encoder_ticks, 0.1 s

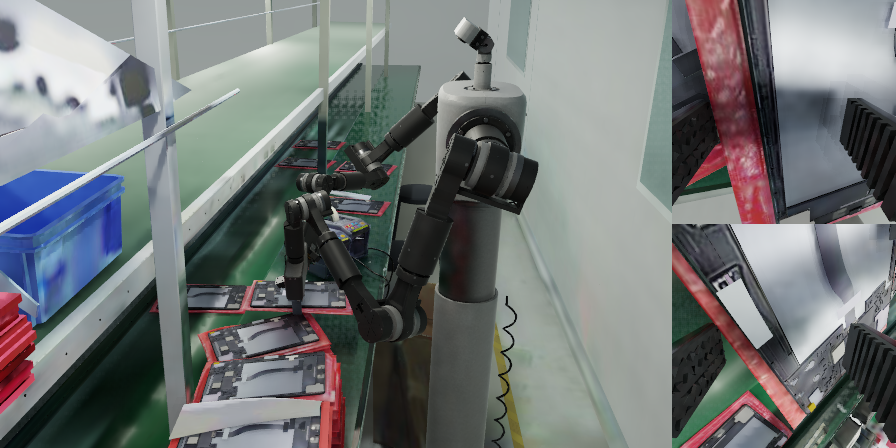R joints -44 87 29 -80 48 64 -102, 482 78 146, 21 58 -79, 24 75 61, 63. L joints -107 -85 131 -116 -28 112 -58, 446 225 141, 2 -26 -97, 8 -96 26, 64. Camera 125 1767 930, 13 -93 -34, -99 -14 0
1542,3034,2379,1132,2590,2776,882,63,828,1081,3534,733,1732,3325,1383,64

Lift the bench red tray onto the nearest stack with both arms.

1539,3050,2386,1154,2591,2753,869,60,832,1092,3520,726,1729,3320,1385,61
